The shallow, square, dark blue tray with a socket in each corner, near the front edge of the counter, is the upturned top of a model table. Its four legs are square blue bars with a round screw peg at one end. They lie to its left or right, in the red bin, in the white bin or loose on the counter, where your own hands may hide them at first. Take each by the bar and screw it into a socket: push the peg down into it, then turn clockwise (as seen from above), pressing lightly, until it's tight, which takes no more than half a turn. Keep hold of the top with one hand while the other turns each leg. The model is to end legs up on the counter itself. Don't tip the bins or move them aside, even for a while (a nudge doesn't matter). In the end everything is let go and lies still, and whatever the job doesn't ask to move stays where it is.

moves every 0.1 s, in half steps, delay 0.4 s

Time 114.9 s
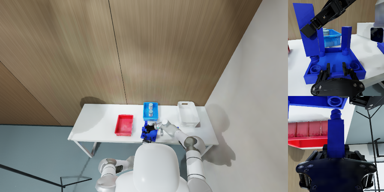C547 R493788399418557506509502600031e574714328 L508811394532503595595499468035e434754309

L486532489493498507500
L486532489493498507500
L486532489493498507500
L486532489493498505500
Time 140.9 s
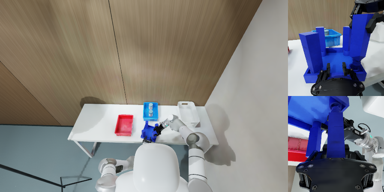C547 R519786389438576482472500596031e578703329 L508811394532503595595499468034e435753309

R504516501 L484532489493498507500
R498518498 L484532489493498507500
R496520497 L484532489493498505500
R498522498 L484532489493498505500
R497524495 L484532489493498505500
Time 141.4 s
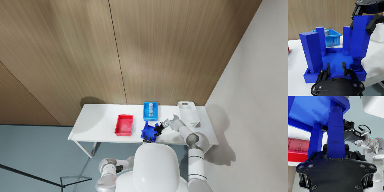C547 R520787389438577483473499596031e577704329 L508811394532503595595499468034e435754309

R500530492 L484532489493496507500
R504522499 L484532489493496507500
R504518499 L484532489493498505500
R504522499 L484532489493498505500
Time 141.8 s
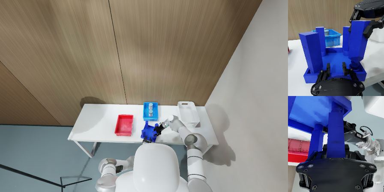C547 R519789390437576483472499596031e575707329 L508811394532503595595499468034e435754309

R505524497 L484532489493498505500
R507522497 L484532489493498507500
R507520497e488520498 L484532490493498507500
R507520497e488518498 L484532490493498507500
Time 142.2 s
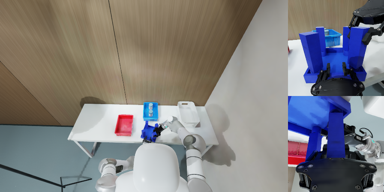C547 R518792389437576482472499596031e574710329 L508811394532503595595499468034e435754309

R507516495 L484532489493498505500
R509514496 L484532489493496505500
R500500500500500500490 L484532490493496505500
L484532489493498507500
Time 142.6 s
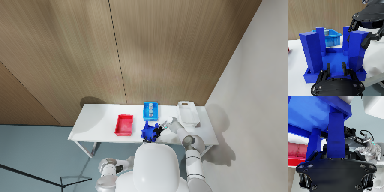C547 R518794389437576482472499596031e573711329 L508811394532503595595499468034e435754309

L484532489493498507500
L484532489493498507500
L484532489493498505500
L484532489493498505500
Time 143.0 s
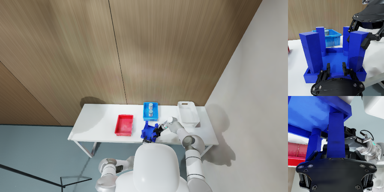C547 R518794389437575483472499596031e574711329 L508811394532503595595499468034e435754309

R502504498500510500490 L484532489493498505500
R502504498500520500490 L484532489493498507500
R503508496500534500490 L484532489493496507500
R505510495500544498490 L484532490493496507500
R505512495500546498490 L486532489493498505500
R506512493500546498490 L486532489493498505500
R506510493498546498490 L484532489493498505500
R506510491498546498490e553500472 L484532489493498505500
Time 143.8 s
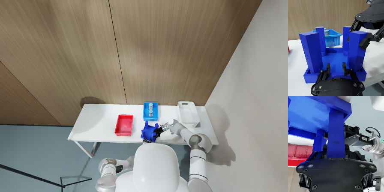C547 R518794389434575495491499600031e583705327 L508811394532503595595499468034e435754309

R506510491498546498490e546508473 L484532489493498505500
R506510491498548500490 L484532489493498507500
R506510491498546498490 L484532489493496507500
R500500500500500500490 L484532489493496507500
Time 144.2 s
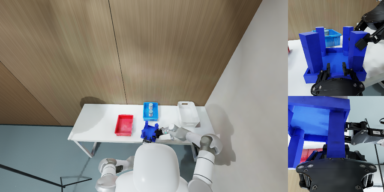C547 R518794390436575518525498597031e596700322 L508811394532503595595499468034e435754309

R500500500500500500490 L484532489493498505500
R504502503498506500490 L486532489493498505500
R500500498 L484532489493498505500
L484532489493498507500
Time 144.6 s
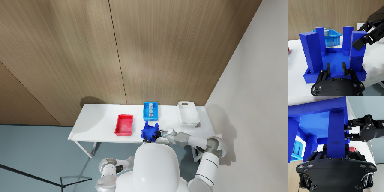C547 R518794390443575534550499587031e602701319 L508811394532503595595499468034e435754309

L484532489493498507500
L484532489493498505500
R502500500500510500490 L486532489493498505500
R502500500500520500490 L484532489493496505500
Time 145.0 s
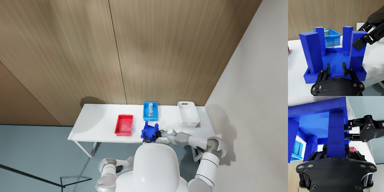C547 R518794390443575534551499586031e602701319 L508811394532503595595499468034e435754309

R500500500500500500490 L484532489493496507500
R500500500500500500490 L484532489493496507500
L486532489493498507500
R500498500 L486532489493498505500
L486532489493498505500
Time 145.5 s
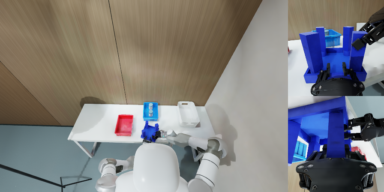C547 R518794390445575537556499583031e603702318 L508811394532503595595499468034e435754309

L484532489493498505500
L484532489493498507500
L484532489493498507500
L487524491493498505500
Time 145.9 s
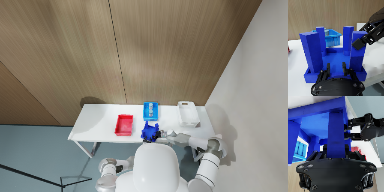C547 R518794390446575538556499583031e603702318 L508811394532503595595499468034e435754309

L491516496495498503500
L494506499498498502500
L498494500500500500500
L498496500
L498498502
hold
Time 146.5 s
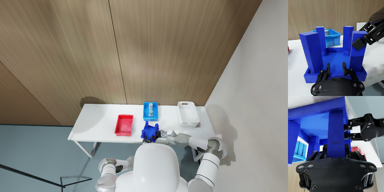C547 R518794390446575538557499582031e603702318 L508811393532503595595499468034e434753309

hold
hold
hold
hold
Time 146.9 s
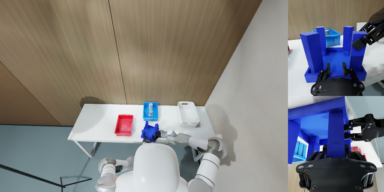C547 R519794390446575538557499582031e603702318 L508811393532503595595499468034e434753309

hold
R500500500500500500525
R500500500500500500525
R500500500500500500522
R500502500500500500506
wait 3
R510480490 L498472500
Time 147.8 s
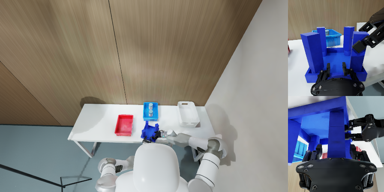C547 R519794390446575538557499582054e603701318 L507811393532503595595499468034e433753310

R522460482 L498444500
R533440480 L481444476
R535432477 L466460448
R529442477 L459486441
R522456482 L466496448
R511478488 L479502471
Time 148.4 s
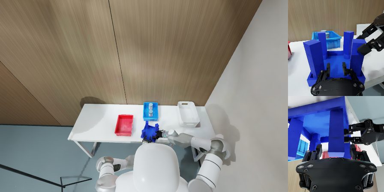C547 R522789388446575538557499582054e607699315 L507804392532503595595499468034e429750311

R503492496 L492504488
R499502496 L500500498
R499502496
hold
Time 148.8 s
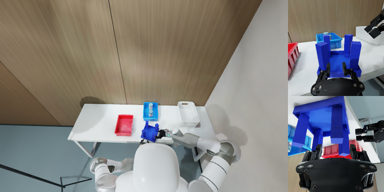C547 R527779385446575539557498582054e613693309 L500800383532503595595499468034e419748309

hold
hold
hold
hold
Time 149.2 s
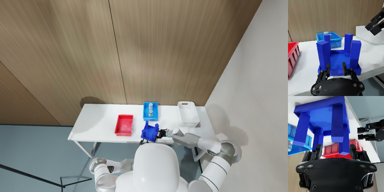C547 R527778385446575539557498582054e613693309 L500800382532503595595499468034e418748309

hold
hold
hold
hold
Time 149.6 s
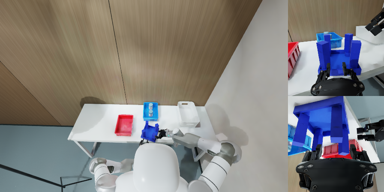C547 R527779384446575538557499582054e613693309 L500801382532503595595499468034e418748308

hold
hold
hold
hold
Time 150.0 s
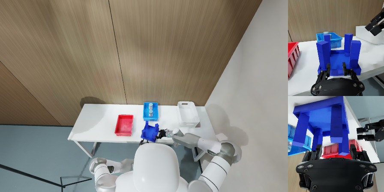C547 R527779384446575538557499582054e613693309 L500800382532503595595499468034e418748308

done
